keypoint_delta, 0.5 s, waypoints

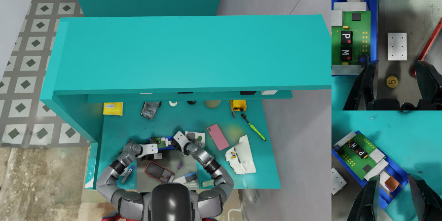R 59 1112 306, -56 67 50, 66 0 75, 32. L -55 1137 239, 53 85 2, 4 0 -100, 40. Camera 1188, 1 92 39, 100 -1 0

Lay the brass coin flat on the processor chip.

R500500500497500497503500503 L462506502509495504510495495
